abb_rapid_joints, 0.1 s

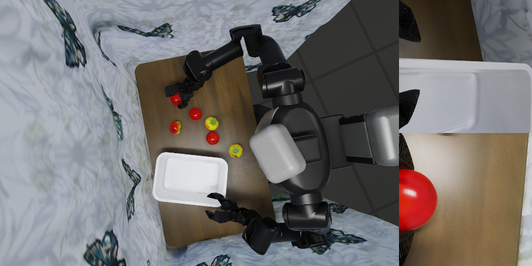R joints 3 -49 8 -109 -67 60 -22, 403 -343 20, 43 6 -90, 13 -99 0, 75. L joints 24 26 16 -154 59 81 25, 335 215 169, 65 -19 -74, -28 -96 0, 64. Camera 321 -65 1444, -1 -5 -100, -98 18 0
T_ROB_R: MoveAbsJ [2.8,-48.6,7.6,-108.5,-66.7,60.2,-21.7], vmax, fine, tool0;
T_ROB_R: g_MoveTo 75.0;
T_ROB_L: MoveAbsJ [24.3,25.9,16.0,-153.7,59.3,80.6,25.2], vmax, fine, tool0;
T_ROB_L: g_MoveTo 63.7;

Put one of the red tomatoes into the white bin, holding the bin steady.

T_ROB_R: MoveAbsJ [2.6,-48.7,6.8,-109.1,-68.2,61.6,-22.6], vmax, fine, tool0;
T_ROB_R: g_MoveTo 61.8;
T_ROB_L: MoveAbsJ [24.6,27.0,16.2,-153.2,61.1,80.1,26.5], vmax, fine, tool0;
T_ROB_L: g_MoveTo 50.3;
